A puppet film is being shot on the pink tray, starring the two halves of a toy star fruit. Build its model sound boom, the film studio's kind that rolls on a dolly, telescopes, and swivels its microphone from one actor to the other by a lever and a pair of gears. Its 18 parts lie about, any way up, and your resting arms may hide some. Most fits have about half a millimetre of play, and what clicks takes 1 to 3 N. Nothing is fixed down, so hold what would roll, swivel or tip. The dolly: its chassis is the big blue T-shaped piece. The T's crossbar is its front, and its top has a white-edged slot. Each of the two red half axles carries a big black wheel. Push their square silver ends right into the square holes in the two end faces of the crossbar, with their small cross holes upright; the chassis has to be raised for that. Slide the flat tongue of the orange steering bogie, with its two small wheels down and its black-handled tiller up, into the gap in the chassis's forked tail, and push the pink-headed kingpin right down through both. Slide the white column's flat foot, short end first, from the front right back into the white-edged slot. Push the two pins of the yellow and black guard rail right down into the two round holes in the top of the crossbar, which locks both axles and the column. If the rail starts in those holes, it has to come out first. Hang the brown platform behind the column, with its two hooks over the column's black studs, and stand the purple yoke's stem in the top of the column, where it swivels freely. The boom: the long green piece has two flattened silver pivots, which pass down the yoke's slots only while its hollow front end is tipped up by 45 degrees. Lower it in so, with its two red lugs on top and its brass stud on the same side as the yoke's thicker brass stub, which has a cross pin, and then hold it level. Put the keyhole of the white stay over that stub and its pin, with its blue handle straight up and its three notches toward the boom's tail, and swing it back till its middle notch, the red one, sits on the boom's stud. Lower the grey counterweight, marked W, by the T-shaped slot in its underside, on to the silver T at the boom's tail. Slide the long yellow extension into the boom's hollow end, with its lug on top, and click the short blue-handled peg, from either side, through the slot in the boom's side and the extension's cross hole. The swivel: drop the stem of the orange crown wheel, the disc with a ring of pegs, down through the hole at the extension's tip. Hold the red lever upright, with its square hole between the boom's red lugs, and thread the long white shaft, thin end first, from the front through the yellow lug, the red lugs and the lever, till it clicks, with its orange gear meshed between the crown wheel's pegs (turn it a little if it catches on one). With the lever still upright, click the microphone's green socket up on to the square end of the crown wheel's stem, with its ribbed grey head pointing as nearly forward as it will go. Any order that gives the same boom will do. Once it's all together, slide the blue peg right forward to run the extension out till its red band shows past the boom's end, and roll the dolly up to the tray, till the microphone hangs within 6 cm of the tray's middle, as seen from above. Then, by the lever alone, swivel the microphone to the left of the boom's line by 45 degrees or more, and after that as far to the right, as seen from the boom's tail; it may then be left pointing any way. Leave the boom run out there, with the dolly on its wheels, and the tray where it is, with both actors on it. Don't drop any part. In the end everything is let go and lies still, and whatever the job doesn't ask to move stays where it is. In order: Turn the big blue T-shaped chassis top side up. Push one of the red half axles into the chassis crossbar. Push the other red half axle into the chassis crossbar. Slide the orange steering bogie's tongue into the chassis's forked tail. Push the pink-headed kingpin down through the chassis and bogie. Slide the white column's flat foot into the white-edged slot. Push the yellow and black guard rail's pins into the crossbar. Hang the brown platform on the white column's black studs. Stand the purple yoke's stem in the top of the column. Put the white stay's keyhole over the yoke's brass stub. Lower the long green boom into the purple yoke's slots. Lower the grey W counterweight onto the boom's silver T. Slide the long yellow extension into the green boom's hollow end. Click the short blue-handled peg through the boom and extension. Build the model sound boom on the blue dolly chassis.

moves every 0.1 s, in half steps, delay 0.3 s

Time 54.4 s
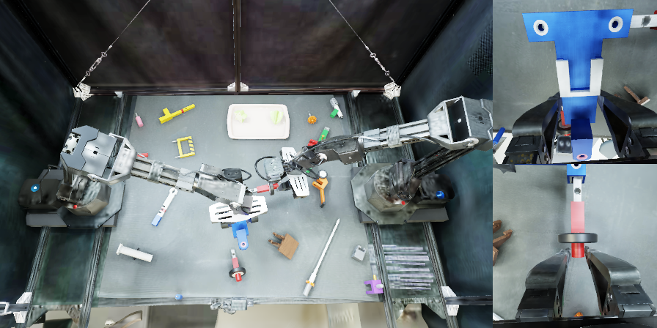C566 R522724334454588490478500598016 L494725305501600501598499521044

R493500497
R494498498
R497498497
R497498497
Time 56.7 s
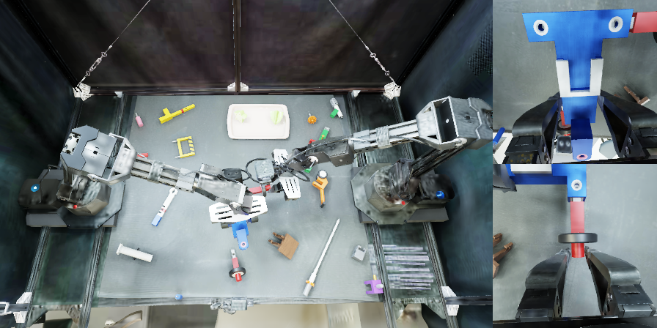C566 R516724332454588490479500598016 L494725305501600501598499522044

R494496498
R495496496
hold
R496498498
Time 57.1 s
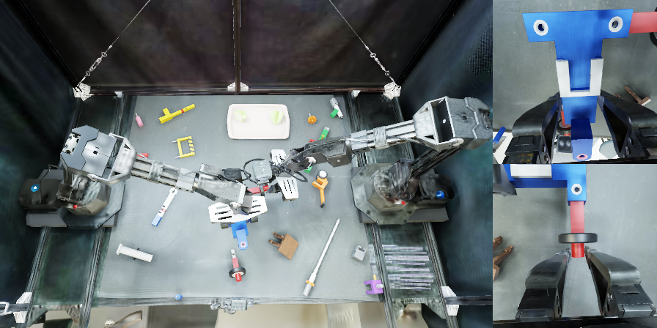C566 R514724332454588490479500598016 L494725304500600501598500522044

R496496498
hold
R499498497
R498498499
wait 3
R498498499500502500519
R498498499500502500519
R500500500500500500515
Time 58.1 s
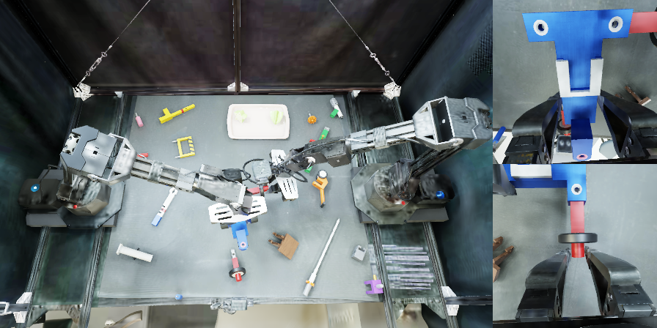C566 R514724332455589490479500598016 L494725304500600501598500522044

R504502502
hold
R504502502
R504502502
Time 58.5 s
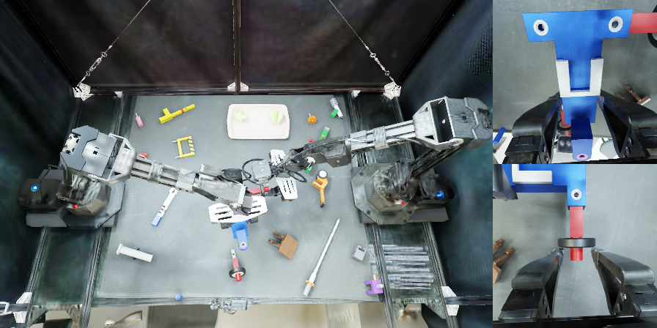C566 R513724332454588490479500598033 L494725304501600501598499521044

R507490503 L498500504499504502490
R514482504 L497500503499510502490
R517470505 L494500504500514500490
R517466507 L494500504500514500490
R517466507 L493500501500514500490
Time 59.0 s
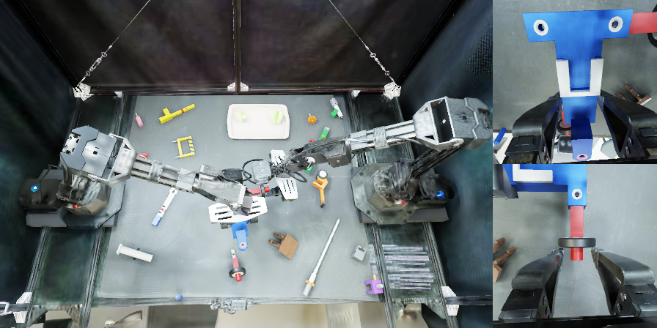C566 R514723331455588490478500598033 L494725304501600501598499519044

R516466509 L493498501499514502490
R511466509502502501500 L493496501499514502490
R509464508 L493496501499514502490
R509464508503500503500 L495494502498514499490
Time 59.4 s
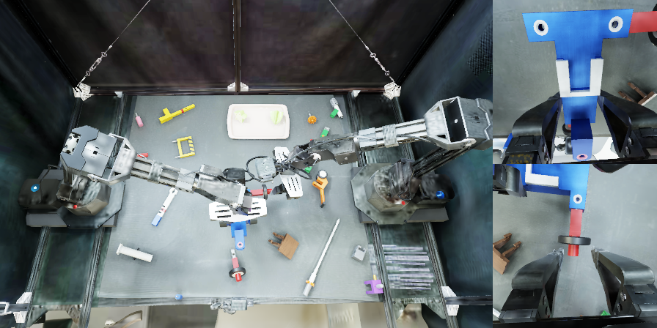C566 R516718331455588489478500597033 L493726305501600501600499510044

R509462508 L495496502498512499490
R506462507502500505500 L495494502498510499490
R503462508503498508500 L496492500498510499490
R501462507503498508500 L494492499497510501490
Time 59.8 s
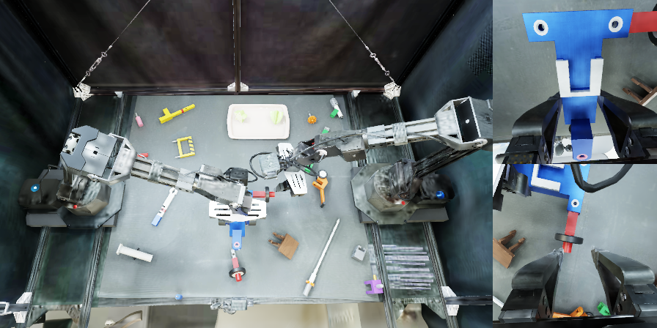C566 R518713332454588490477499597033 L493726305501600501600499501044

R501462507503496508500 L494492499499510502490
R501462507505496509500 L494492499498508499490
R501462507505496509500 L496490498498510499490
R501462507505496509500 L496490500498510499490
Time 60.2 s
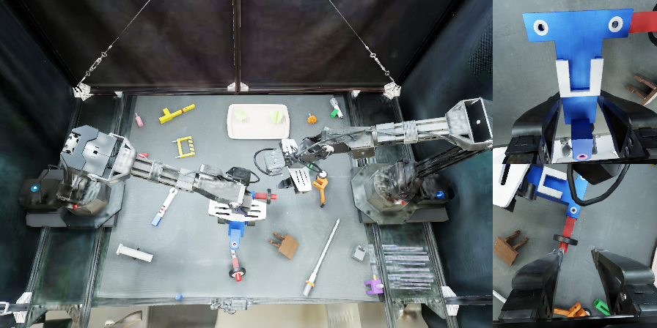C566 R519706332451586490476497597033 L493727305500600501600500493044

R502464505505496509500 L497488501498508499490
R501464507505496509500 L496490500498508499490
R500464504505496509500 L496488500498508499490
R499462506505496509500 L497490501498510499490
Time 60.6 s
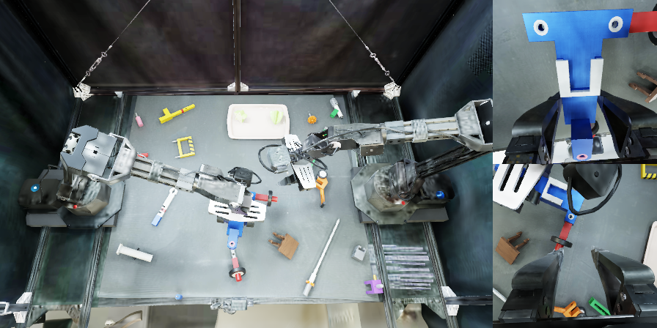C566 R519700332447584491473494596033 L492727305500600501599500486044

R499464506505496509500 L496490500498510499490
R499464506505496509500 L496488498499510497490
R500464504504496506500 L494490499498508499490
R498462506505498509500 L496488500498508499490
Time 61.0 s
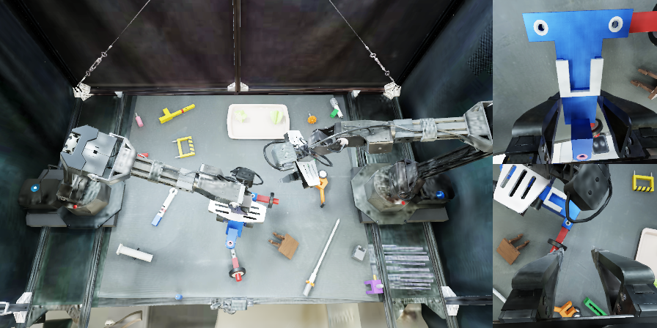C566 R519695332443582491471490595033 L492727305500600501598500481044

R499464506506498507500 L496486498498510499490
R499464506506496507500 L496486498499510497490
R500464504506496507500 L496486498499510497490
R498464504505496509500 L496486498499510497490
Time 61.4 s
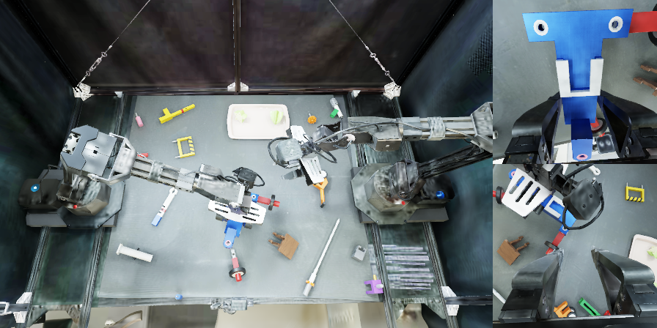C566 R519689332439579491468486594033 L491727306500600501597500474044

R498462504505496509500 L496488500498510499490
R499464502504496506500 L496488500498510499490
R499464502504496506500 L496486500498510499490
R498464504505496509500 L494488498498510499490
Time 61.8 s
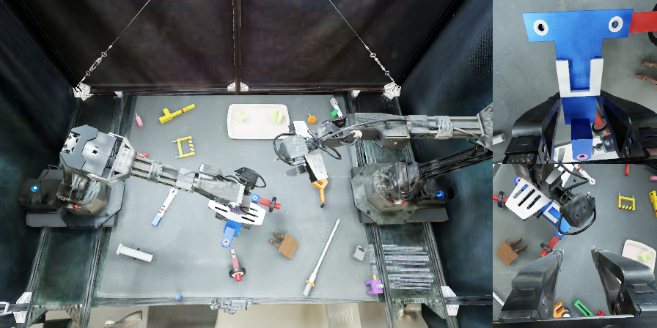C566 R519682332436576492467481592033 L491727306500600501594500467044

R501466503505496509500 L496488498498508499490
R498466504504498506500 L494488498498508499490
R497466501504498506500 L494488499498510499490
R496464500506496507500 L494488499498512499490
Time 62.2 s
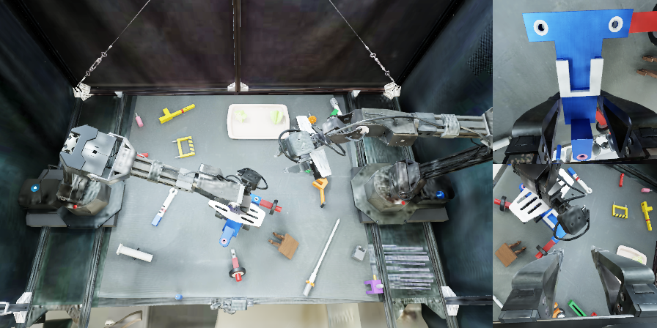C566 R519676332432573492465477591033 L491727306500600501592500460044

R496464498506494507500 L496486500499512497490
R497464497506494507500 L496486498499512497490
R498466495504494506500 L494488498498512499490
R498466495504494506500 L496488500498510499490
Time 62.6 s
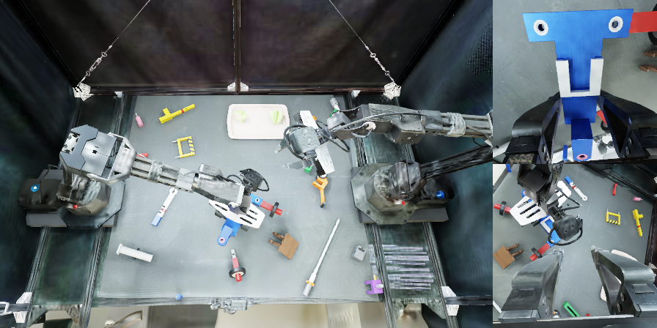C566 R518670332429570492464473589033 L490727306500600501589501454044

R498468490505494504500 L496486500497512497490
R495470487505492504500 L494486498497512497490
R493470482507490505500 L496486498498514499490
R492472483505490504500 L496488500498514499490
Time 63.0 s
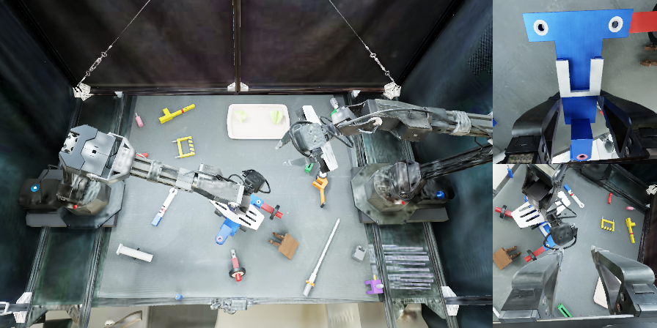C566 R518664332427568492462469587033 L490727306500600501585501447044

R492472483505490504500 L496488500498514499490
R492478488504494502500 L497488497497510497490
R491482481504492502500 L497488497497512497490
R486488477504490500500 L496486498499514497490
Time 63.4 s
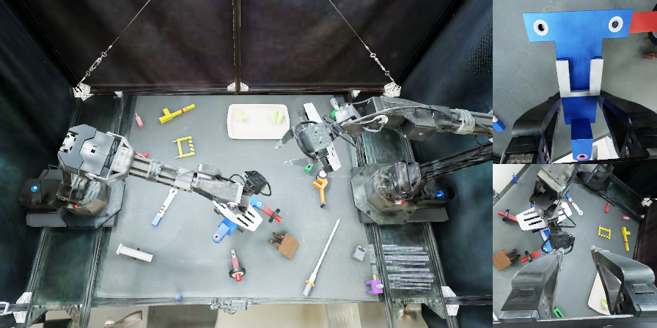C566 R517659329425565490458465584033 L489727307500600501579501439044

R486486472504488502500 L496486498498516499490
R486486472504488500500 L496486500498516499490
R486486472504488500500 L496486498496516498490
R486490472505488498500 L496486498496514498490
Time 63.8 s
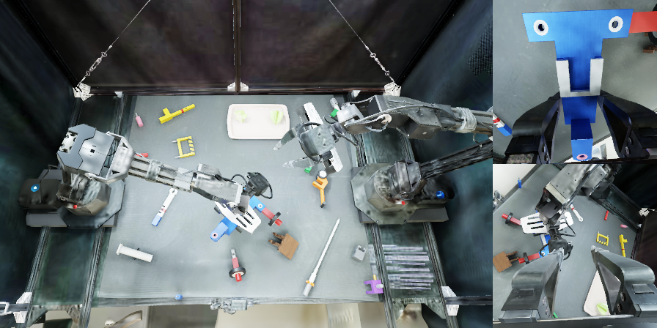C566 R516655326424564488455463581033 L489727307500600501575500434044

R485494469505488498500 L494486498498512499490
R486498468505488498500 L496486500499512497490
R486498468505488498500 L494488499499512497490
R484498467505486498500 L494486498499514497490
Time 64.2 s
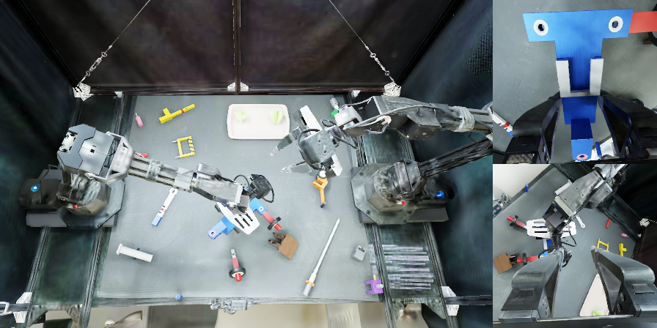C566 R514652321425564484449460576033 L489727307500600500566500425044

R484498467506486496500 L496486498499514497490
R489500480503492497500 L499488497498508499490
R490504478503492497500 L497486497496506498490
R487504475503492497500 L497486497497508497490
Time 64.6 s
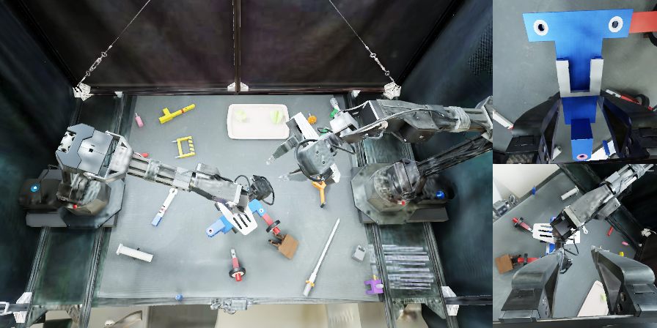C566 R512651315427565480443458571033 L488727307500600500560501420044

R486504468504488495500 L496488498499510497490
R486504468506488496500 L496488498499512497490
R486504468506488496500 L496488498498512499490
R486504466506488496500 L497488497498512499490
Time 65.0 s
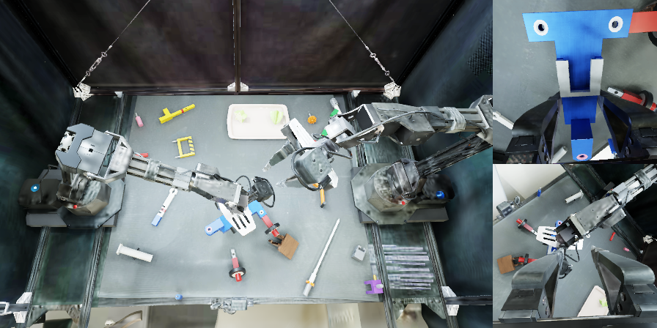C566 R510651311429566477439457567033 L488727307500600500555501416044

R486504466506488496500 L495486496496512498490
R489502476503492497500 L497486497497506497490
R488502477503492499500 L496486494497506497490
R487504475503492499500 L498486495497506497490
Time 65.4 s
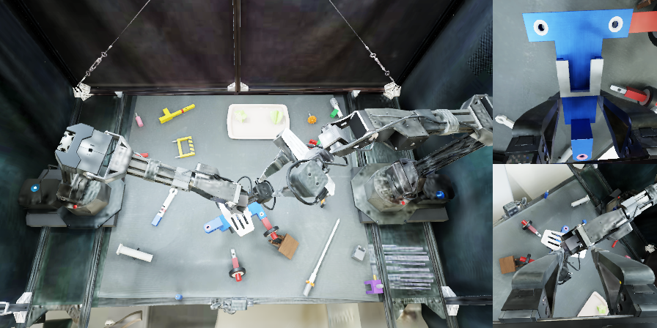C566 R508651305431568474434456560033 L488727308499600500548501412044

R487504468505490498500 L496488498498506499490
R486502466505488498500 L496488498498508499490
R486504466505488498500 L494486498499508497490
R486502468505490498500 L495486496497508497490
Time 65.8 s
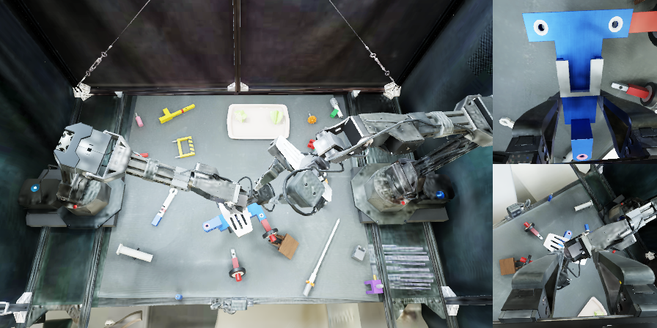C566 R506651301433569472430455556033 L487727308500600500544500410044

R486502466505490498500 L495488496497506497490
R487502470505490498500 L497486497499506497490
R489504471505490498500 L497490497
R487504470504490500500 L497488497
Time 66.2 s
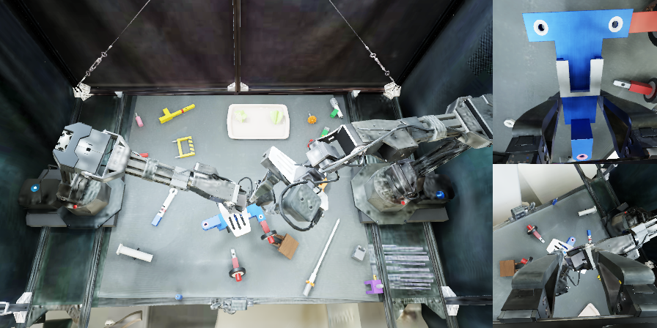C566 R504651296435570470427454551033 L487727308499600500540500408044

R488502467504490500500 L498486495
R488504467505490498500 L498488495
R488502467505490498500 L498490495
R487502468505490498500 L498494495
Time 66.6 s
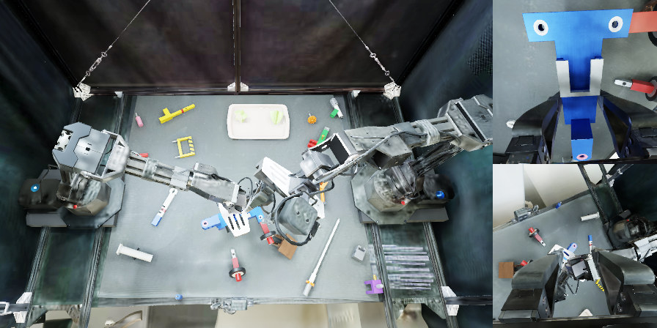C566 R502651290438571468423453544033 L487727308500600501538501407044

R487504468504490500500 L498498495
R490504474504492500500
R490506472504492500500
R490510472505492498500
